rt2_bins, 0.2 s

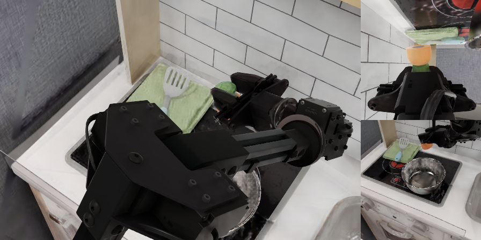R 401 48 87, 20 89 -41, -98 21 -3, 25. Camera 37 -147 582, 47 35 -81, 60 -80 0

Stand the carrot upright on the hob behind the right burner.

0 129 127 123 132 129 126 255
